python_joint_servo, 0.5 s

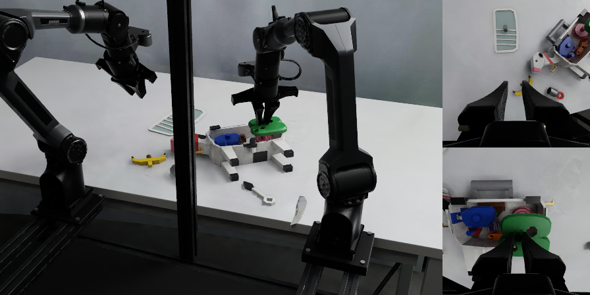R joints 43 110 -77 -2 52 5, 331 -66 100, 17 9 -98, 52 -86 1, 13. L joints -20 62 -45 11 54 -15, 238 223 183, 45 -13 -88, -29 -96 0, 22. Camera -943 -322 740, 84 24 -49, 27 -96 0
right.servo_j([0.743, 1.912, -1.340, -0.033, 0.899, 0.085])
right.gripper.move(0.013)
left.servo_j([-0.352, 1.086, -0.794, 0.189, 0.938, -0.268])
left.gripper.move(0.022)

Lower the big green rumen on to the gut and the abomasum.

right.servo_j([0.752, 1.966, -1.363, -0.010, 0.874, 0.069])
right.gripper.move(0.000)
